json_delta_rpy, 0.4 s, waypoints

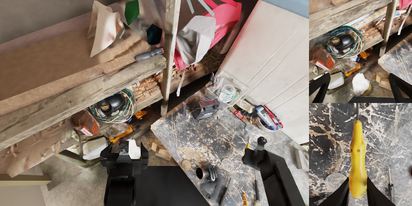R 308 -422 67, 13 -8 -99, -45 -89 2, 27. L 329 126 290, 86 9 -50, 3 -99 -14, 99. Base. Camera 219 24 790, 49 1 -87, 0 -100 -1

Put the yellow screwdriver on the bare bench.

{"right": {"position": {"x": 61.0, "y": 19.1, "z": 1.7}, "rotation": {"roll": -0.7, "pitch": 0.2, "yaw": 6.4}, "grip": 0.00}, "left": {"position": {"x": 0.2, "y": 0.0, "z": 0.0}, "rotation": {"roll": -0.1, "pitch": 0.0, "yaw": 0.1}}}
